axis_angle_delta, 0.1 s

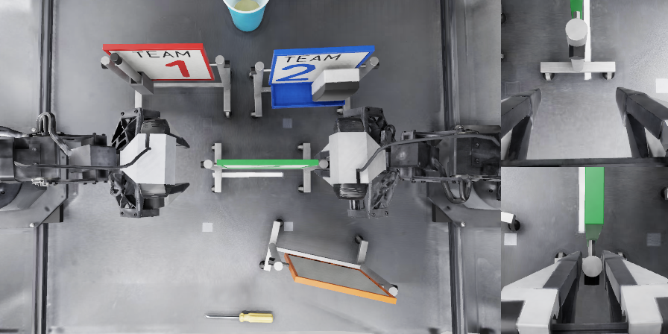R 17 -119 175, -2 57 -82, 100 4 1, 14. L 17 102 167, 0 -56 -83, -100 0 0, 56. Camera -7 -9 722, 4 0 -100, 0 -100 0

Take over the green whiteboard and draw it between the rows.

right position: 0.1 -3.7 -0.5; rotation: -0.95 -0.01 -0.31 1.1; gripper: 0.0
left position: 0.0 -0.1 0.4; rotation: -0.99 0.16 0.05 0.7; gripper: 5.7
